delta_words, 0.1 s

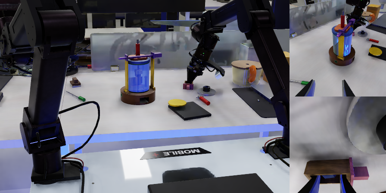R 171 413 1287, -34 94 9, -25 1 -97, 25. L -206 248 990, 64 22 74, 76 -1 -66, 33. Camera 437, 0 35 94, 100 -1 0

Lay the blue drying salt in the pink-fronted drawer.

R left 3 up 3 tipleft 1 close 1 L right 0 open 1
